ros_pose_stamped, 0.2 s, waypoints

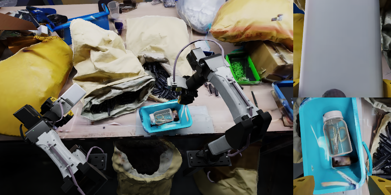R 237 -157 240, -1 45 -90, 100 1 -1, 53. L 219 388 206, 83 -7 -56, -46 -66 -60, 73. Camera -163 -10 926, 50 0 -87, -3 -100 -2
right_pose: {position: {x: 0.2366, y: -0.1571, z: 0.2403}, orientation: {x: -0.687, y: -0.690, z: -0.158, w: 0.165}}
right_gripper: {position: 0.0528}
left_pose: {position: {x: 0.2186, y: 0.3876, z: 0.2060}, orientation: {x: -0.796, y: 0.379, z: -0.442, w: 0.165}}
left_gripper: {position: 0.0734}

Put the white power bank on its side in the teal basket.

right_pose: {position: {x: 0.2366, y: -0.1570, z: 0.2403}, orientation: {x: -0.686, y: -0.690, z: -0.159, w: 0.165}}
right_gripper: {position: 0.0520}
left_pose: {position: {x: 0.2264, y: 0.3490, z: 0.2376}, orientation: {x: -0.734, y: 0.428, z: -0.489, w: 0.199}}
left_gripper: {position: 0.0326}
